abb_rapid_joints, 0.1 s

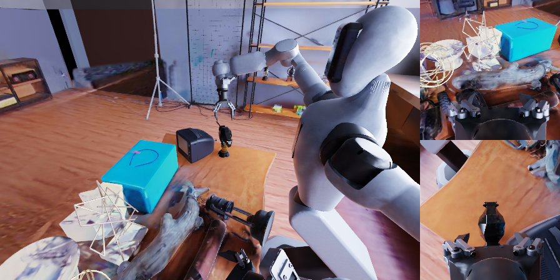R joints -110 -43 59 71 49 33 -87, 466 -364 238, -19 28 -94, 83 56 0, 90. L joints 134 -53 -111 -123 -51 34 49, 294 451 252, 75 -29 -59, -37 -93 0, 90. Camera 218 680 754, 26 -81 -52, -95 -31 1
T_ROB_R: MoveAbsJ [-110.1,-43.4,59.2,70.9,49.4,32.7,-87.4], vmax, fine, tool0;
T_ROB_R: g_MoveTo 89.8;
T_ROB_L: MoveAbsJ [134.1,-52.9,-111.4,-123.5,-51.4,34.4,49.2], vmax, fine, tool0;
T_ROB_L: g_MoveTo 89.8;

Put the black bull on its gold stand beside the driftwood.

T_ROB_R: MoveAbsJ [-110.6,-42.9,58.5,73.1,47.3,31.7,-83.9], vmax, fine, tool0;
